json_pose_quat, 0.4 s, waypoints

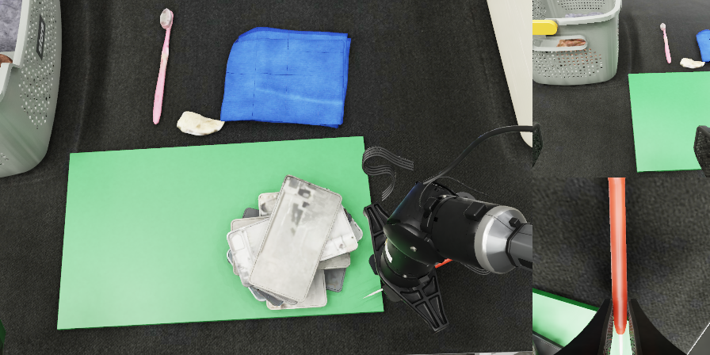R 193 -157 30, -2 -2 -100, -93 -37 2, 11. L 120 316 245, 87 -5 -50, -7 -100 -1, 107. Camera -4 -6 854, 39 1 -92, -6 -100 -3
{"right": {"position": [0.193, -0.157, 0.030], "rotation": [0.014, 0.827, -0.562, 0.000], "gripper": 0.011}, "left": {"position": [0.120, 0.316, 0.245], "rotation": [0.013, 0.864, -0.031, 0.502], "gripper": 0.107}}

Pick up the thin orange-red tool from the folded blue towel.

{"right": {"position": [0.194, -0.154, 0.032], "rotation": [0.009, 0.828, -0.561, 0.003], "gripper": 0.000}}
